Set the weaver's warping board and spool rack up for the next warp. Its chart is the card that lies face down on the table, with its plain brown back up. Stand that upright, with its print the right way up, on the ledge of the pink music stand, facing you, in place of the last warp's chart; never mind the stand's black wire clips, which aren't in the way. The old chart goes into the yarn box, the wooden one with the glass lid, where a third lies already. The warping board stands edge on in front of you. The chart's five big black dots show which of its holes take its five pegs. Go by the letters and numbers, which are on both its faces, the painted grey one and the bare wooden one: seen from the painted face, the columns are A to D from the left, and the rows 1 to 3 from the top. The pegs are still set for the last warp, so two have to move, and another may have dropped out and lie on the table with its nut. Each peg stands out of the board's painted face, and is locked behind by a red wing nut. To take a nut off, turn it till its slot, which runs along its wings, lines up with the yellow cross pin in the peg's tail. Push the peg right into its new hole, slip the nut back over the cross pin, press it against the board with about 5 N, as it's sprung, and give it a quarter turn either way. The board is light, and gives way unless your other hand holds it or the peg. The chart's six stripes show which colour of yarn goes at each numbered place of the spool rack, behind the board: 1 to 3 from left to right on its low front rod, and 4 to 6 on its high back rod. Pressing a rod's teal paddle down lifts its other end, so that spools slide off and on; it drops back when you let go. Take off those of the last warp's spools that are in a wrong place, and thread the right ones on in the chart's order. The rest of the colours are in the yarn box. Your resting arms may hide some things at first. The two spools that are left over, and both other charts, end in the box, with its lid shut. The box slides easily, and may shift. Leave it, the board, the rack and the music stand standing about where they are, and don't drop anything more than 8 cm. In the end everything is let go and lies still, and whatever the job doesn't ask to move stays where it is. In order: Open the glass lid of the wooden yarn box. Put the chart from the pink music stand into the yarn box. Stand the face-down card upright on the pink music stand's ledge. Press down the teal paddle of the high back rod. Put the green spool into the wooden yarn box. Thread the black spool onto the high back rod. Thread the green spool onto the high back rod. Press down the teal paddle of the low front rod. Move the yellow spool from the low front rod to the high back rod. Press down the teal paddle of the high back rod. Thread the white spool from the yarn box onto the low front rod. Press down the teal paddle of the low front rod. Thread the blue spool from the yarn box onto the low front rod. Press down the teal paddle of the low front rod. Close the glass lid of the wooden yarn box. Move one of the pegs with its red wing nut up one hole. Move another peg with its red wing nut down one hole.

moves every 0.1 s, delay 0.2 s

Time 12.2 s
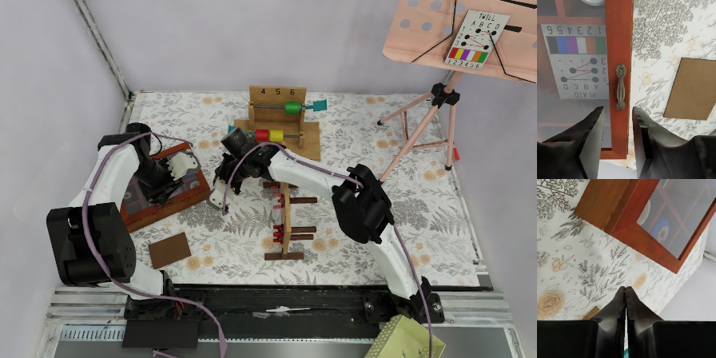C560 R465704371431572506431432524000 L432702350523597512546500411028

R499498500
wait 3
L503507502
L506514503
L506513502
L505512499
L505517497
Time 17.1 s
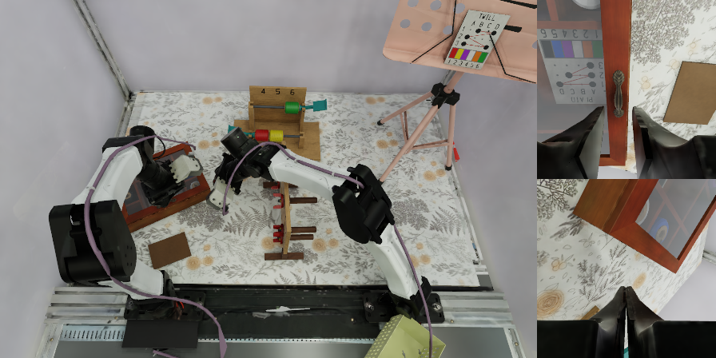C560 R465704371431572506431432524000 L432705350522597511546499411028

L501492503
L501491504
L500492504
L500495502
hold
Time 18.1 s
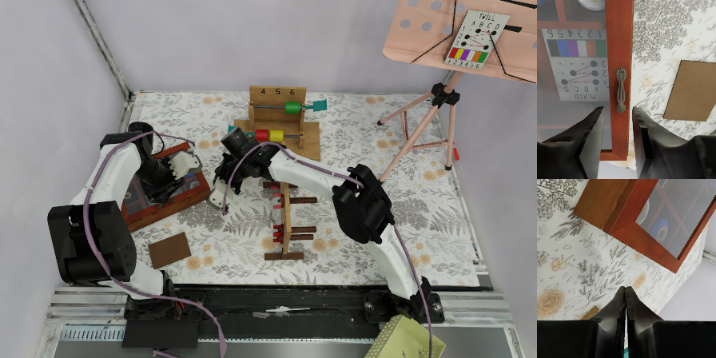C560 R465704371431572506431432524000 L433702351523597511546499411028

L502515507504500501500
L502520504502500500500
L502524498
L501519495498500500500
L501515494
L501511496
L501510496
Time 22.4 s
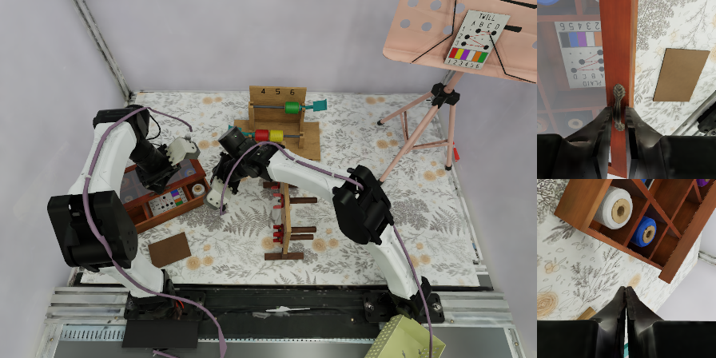C560 R462701370430571507432430523000 L433692352526597502546490412014

R484530497497501495500 L490483518510501503490
R484521494497499497500 L492485517510501502490
R487520489497498497500 L495488515508501502490
R489523488496498497500 L498494510506501501492
R490525487496498497500 L499495509505501501492
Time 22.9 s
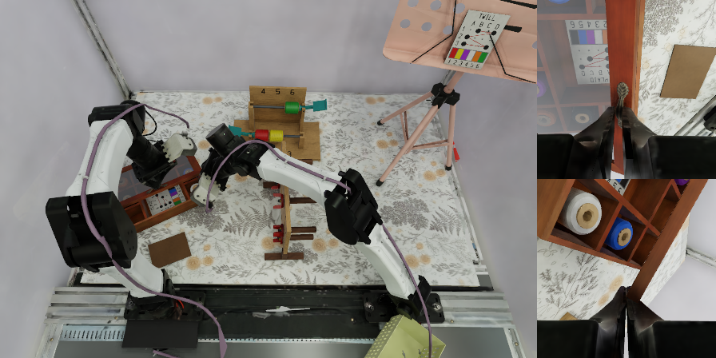C560 R456698373429570511433429523000 L431690354524597506546494411009

R490526487496498496500 L499496508505501501492
R490526487496498497500 L499496508505501501492
R490526487496498497500 L499497508505500501492
R491525487496498497500 L500497507505500500492
R492525487496497496500 L501497506504500499491
R493524486496497496500 L503497505503499498491
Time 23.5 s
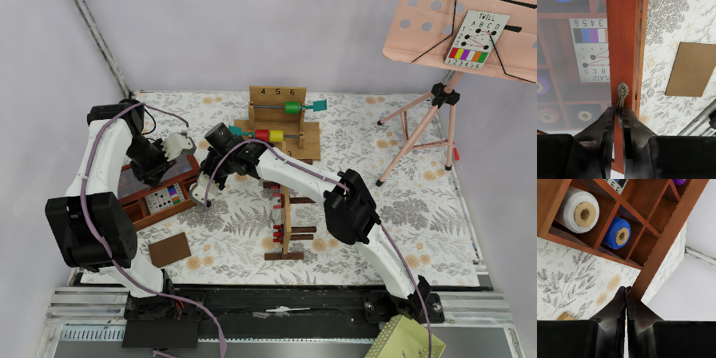C560 R455698373429570511434429523000 L430689355522597507545496411009

R495523485495497496500 L504497503503499498491
R497522483495497496500 L506497502502499497491
R496519484496497497500 L506497500501499497491
R499512492497498498500 L506498497499499497492
R509505508 L505501492497499498491
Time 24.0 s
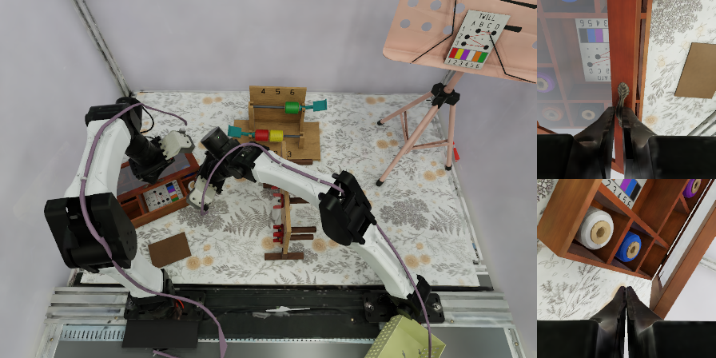C560 R452702369430571508432431523000 L429689357521597512545501411009

R512501518500504500500 L505502490496499498491
R512499519501504500500 L504502490496499498491
R509499514501503500500 L504502490496500498491
R503497506 L504503490496500498491
R498495500 L503503490495500499491
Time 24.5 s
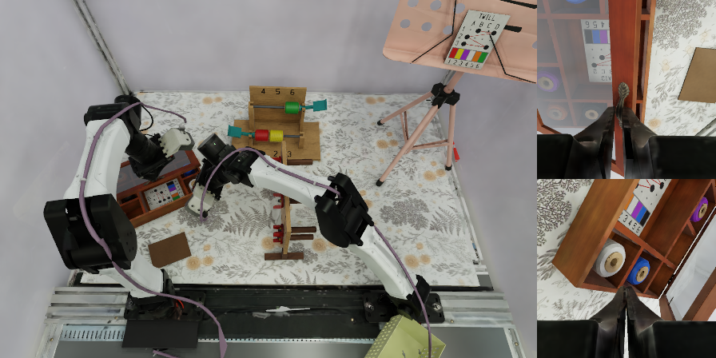C560 R452705367431573505430432524000 L429688359522597514545503411009

R497495498 L503503490495500499491
R497494498 L502503491496500499491
R497494498 L502503492496500499491
R497494499 L502503492496500499491
R498493501 L502503492496500499491
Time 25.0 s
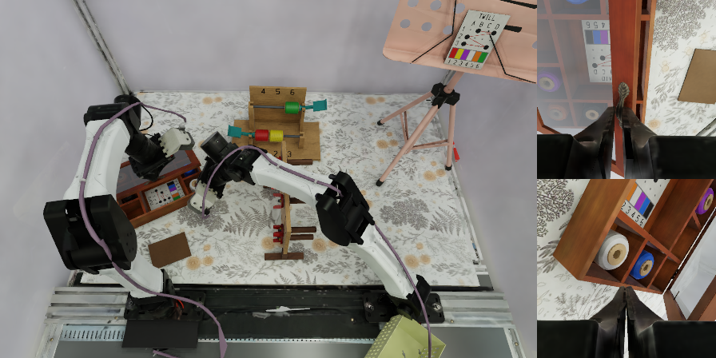C560 R454706369432573505430433525000 L429688359522596515546503411009

R498493502 L502503492496500499491
R499493502 L502503492496500499491
R499494501 L502503493496500499491
R499494501 L501503493496500500491
R499495501 L501503494497500500491
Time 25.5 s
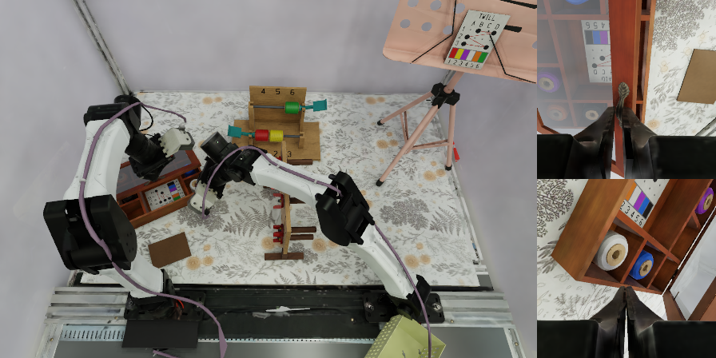C560 R453706369431573506431433525000 L429688358523596514546502411009

R499495500 L500503495
R499495500 L499503496
R499495500 L499503497
R499495500 L498503498
R499495500 L498503498
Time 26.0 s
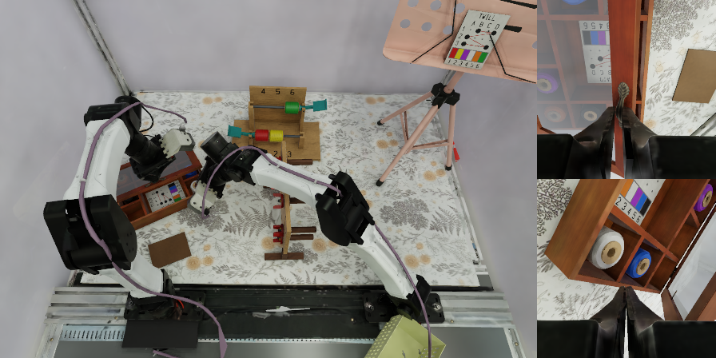C560 R453706369432573506431432525000 L430688357524596513545501411009

R499495500 L498502499
R499495500 L498501499
R499495499 L498501500
R499495500 L498500500
R499496500 L498500500500499501515
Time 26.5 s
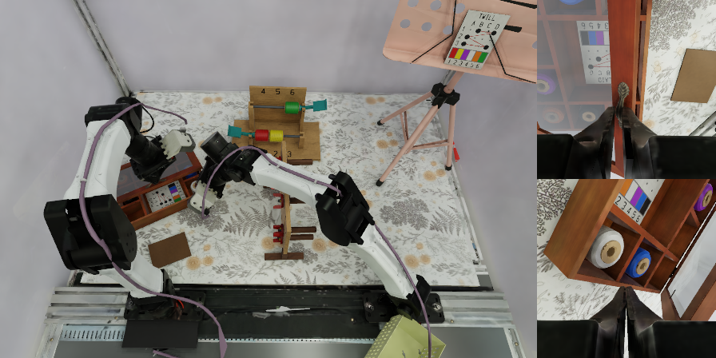C560 R453706369432573506431432525000 L430688357524596512545500411009

R499496500 L498500500500500501515
R499496500 L498500501500500501514
R499496500 L497499508503500502500
R499496500 L496499511505500502500
R499496500 L496499512505500502500
R499496500 L497499511505500502500
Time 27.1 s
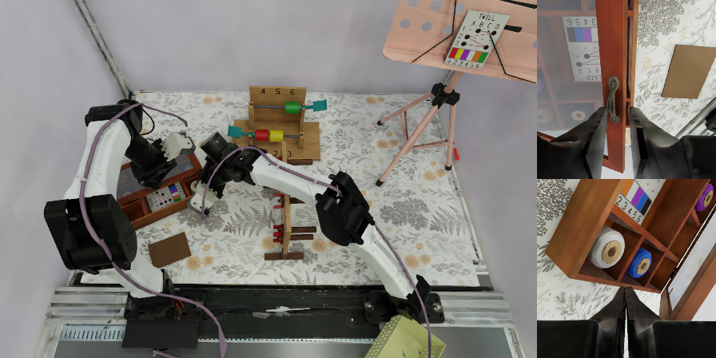C560 R454706369432573506430433525000 L431689354525597507546495411023

R499497500 L484489524511498509500
L473479536518496516500
L464476524525494525508
L460474510532493530508
L456476497538493536512
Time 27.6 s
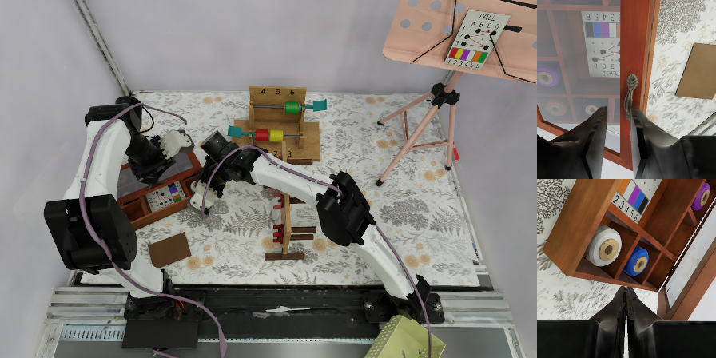C560 R453705369431572507431432524000 L428688358518597514547504412024

L456480486537493537508
R499502500 L464490487534495533512
L471498487531497528508
R500502500 L477507501523499520506
L481511515517500513500
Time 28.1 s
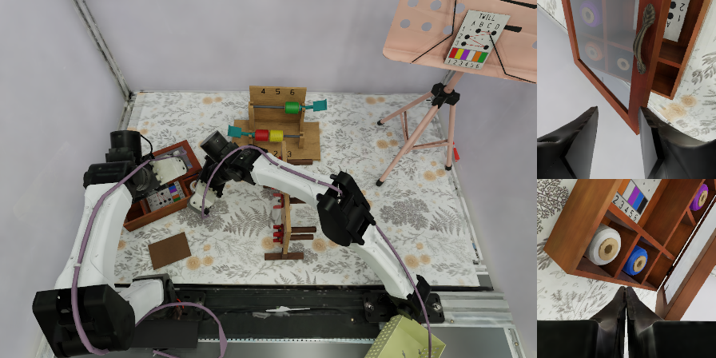C560 R453704369431572507431432524000 L416685349482585550541553426042

L483521519504500507500
L485534513494500503500
L484519510490500501500
L486497511491500500500
L487474519495501499500
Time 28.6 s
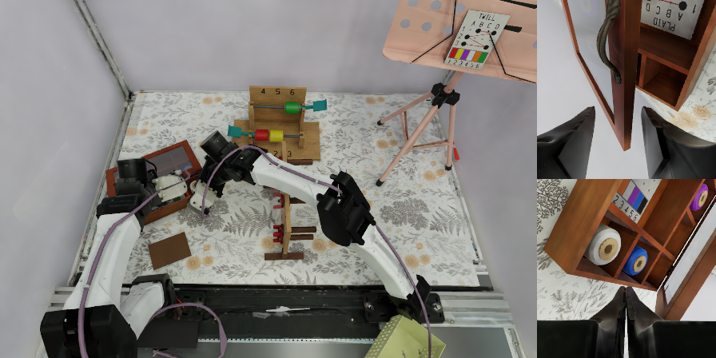C560 R453704369431572507431432524000 L412695348473579556535562430045

L487459526497501498500
R505497502501498502500 L486460527496502498500
R511494503503496504500 L485464526495502497500
R535504500498497498500 L484465529494502497500
R556512498494498493500 L482465532494502497500
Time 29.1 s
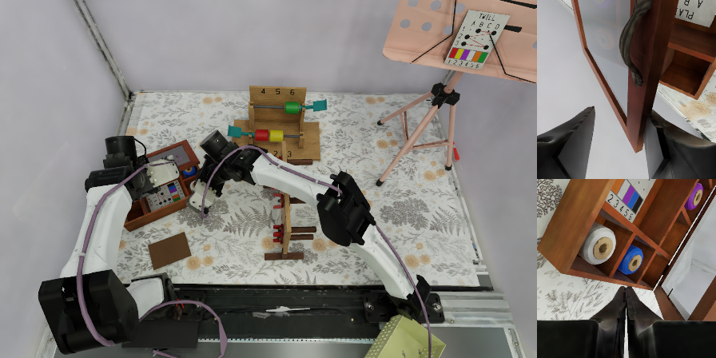C560 R453703369430571507432430522000 L407688354474584548538554425046

R565496505492506492500 L480468537493502496500
R565480511491513492500 L478473539492502496500
R555459513491522496514 L475479544492502495500
R549448513490528498508 L473484548493502495500
R548444515489535501516 L472494548493502496500
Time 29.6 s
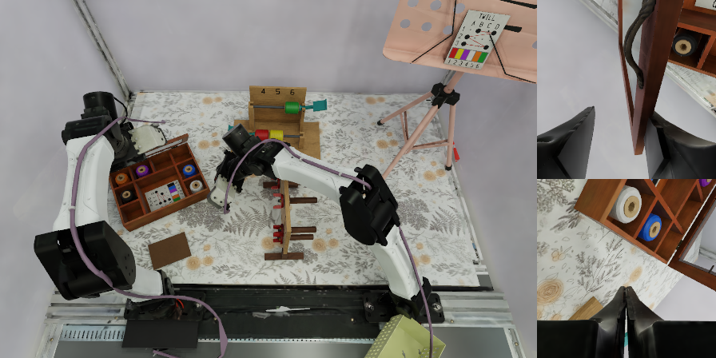C560 R468697371431572508432432526000 L401674367478588542540547421046

R549442519488540504506 L472502547494501496500
R552440523488543508517 L476509538494501497500
R555437523489544511511 L479512531495501497500
R560439523489544514517 L481510526496501498500
R564442524490543516510 L481507526
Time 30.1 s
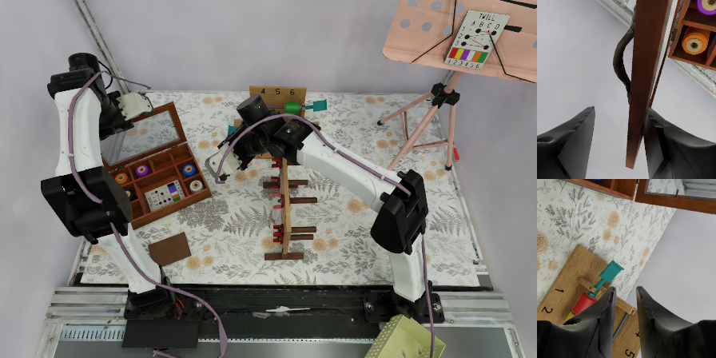C560 R480668376430565530454427550022 L391672387480591536542541419046

R570448525490543518516 L484507517497501498500
R574452527491542520510 L489511505494500497500
R579459525491542521516 L496507490492500495500
R583463523492541522510 L500498483491499495500
R585466518493541523515 L502477500505494493500
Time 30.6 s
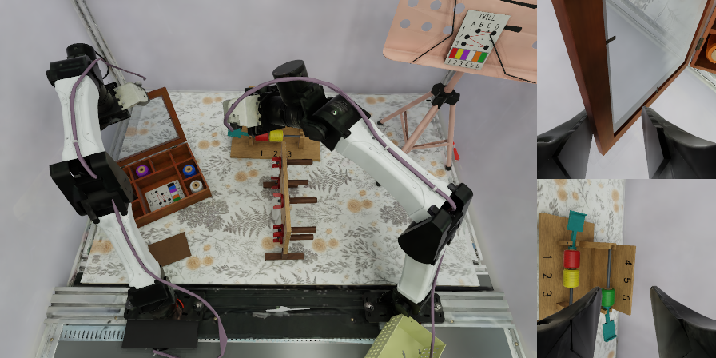C560 R501641383435549558499424565046 L387674395481592534543539418046

R586472515493540525509 L501458520519489492500
R584475511494539527515 L513457537529483485505
R582476509495538529510 L525466544533481479505
R580476506498536531516 L539479545532481470508
R578474504500535533510 L548480548533482466505
